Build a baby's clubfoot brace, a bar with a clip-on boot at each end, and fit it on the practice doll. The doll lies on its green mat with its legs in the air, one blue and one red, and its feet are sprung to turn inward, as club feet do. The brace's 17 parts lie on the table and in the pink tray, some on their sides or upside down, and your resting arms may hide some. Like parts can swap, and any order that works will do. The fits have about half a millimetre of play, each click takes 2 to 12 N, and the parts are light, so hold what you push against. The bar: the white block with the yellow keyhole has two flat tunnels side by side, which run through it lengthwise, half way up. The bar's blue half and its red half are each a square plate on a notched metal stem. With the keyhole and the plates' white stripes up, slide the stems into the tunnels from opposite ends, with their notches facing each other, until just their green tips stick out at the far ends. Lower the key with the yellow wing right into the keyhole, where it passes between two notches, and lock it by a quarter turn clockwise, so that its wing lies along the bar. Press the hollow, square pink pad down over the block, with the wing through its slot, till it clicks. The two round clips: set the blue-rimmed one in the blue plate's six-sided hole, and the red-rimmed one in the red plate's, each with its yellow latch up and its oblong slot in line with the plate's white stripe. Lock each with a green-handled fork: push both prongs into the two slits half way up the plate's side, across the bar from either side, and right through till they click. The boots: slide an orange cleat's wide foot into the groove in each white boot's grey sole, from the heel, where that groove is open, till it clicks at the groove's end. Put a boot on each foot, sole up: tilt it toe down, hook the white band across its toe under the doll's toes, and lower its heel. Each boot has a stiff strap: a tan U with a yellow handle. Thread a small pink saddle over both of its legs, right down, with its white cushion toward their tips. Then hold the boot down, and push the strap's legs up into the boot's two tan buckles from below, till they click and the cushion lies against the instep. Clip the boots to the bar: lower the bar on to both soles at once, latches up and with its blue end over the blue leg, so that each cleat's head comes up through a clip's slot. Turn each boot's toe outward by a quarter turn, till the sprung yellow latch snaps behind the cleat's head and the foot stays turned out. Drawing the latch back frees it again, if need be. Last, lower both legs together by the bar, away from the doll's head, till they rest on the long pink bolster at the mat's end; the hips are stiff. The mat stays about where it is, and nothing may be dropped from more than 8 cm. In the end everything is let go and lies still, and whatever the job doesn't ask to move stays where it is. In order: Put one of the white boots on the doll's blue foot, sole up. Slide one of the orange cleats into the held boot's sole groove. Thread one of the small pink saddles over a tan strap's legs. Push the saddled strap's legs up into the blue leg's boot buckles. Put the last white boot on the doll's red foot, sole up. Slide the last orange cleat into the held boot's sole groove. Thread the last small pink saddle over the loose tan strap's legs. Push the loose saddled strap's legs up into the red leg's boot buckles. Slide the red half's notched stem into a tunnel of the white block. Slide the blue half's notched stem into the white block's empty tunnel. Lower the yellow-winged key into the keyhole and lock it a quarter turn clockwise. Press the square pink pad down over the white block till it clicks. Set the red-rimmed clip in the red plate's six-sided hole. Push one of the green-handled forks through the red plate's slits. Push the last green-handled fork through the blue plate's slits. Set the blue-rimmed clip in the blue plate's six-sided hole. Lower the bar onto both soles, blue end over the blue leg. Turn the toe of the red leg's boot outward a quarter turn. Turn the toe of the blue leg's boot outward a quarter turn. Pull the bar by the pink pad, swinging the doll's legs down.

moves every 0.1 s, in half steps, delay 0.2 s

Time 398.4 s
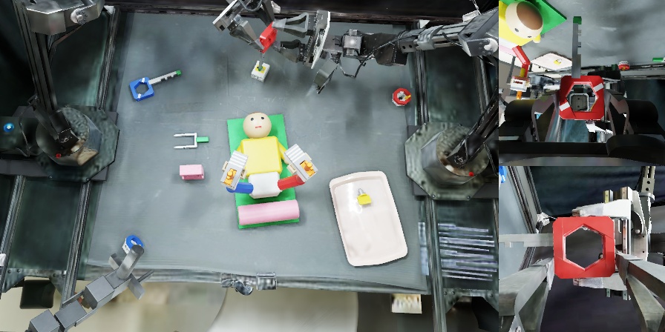C574 R513680378400495508506401510054 L514680374569548446557511581054

L500498504
L499498504
L499498504
L500498504
L499498504
R500508500498498499517 L499498504
R497514501499498497517 L499500504
R499512502499498497515 L499500504
R499510504 L500500504
R499508508
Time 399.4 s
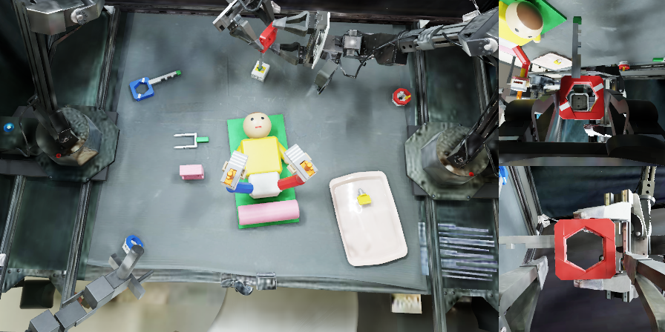C574 R513680377400496507505401510069 L514680374569548445557511581054

R499506508
R527506508
R554506506
R562510522502512494500 L499502504
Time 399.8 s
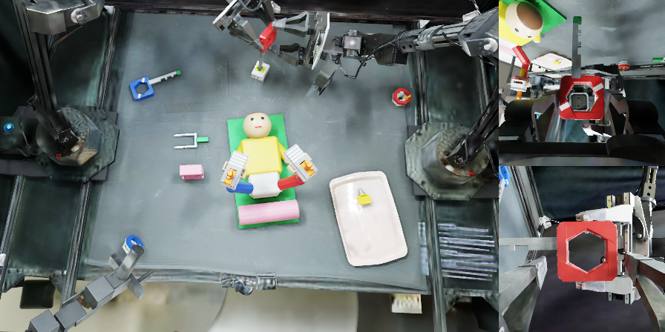C574 R513681377400496506505401510070 L514680374569548446557511581054

R556510537507520488500
R532514551508528480500 L486500497492490510490
R515516562509532476500 L476500491482480519490
R508516568508532473500 L466498487479474522490
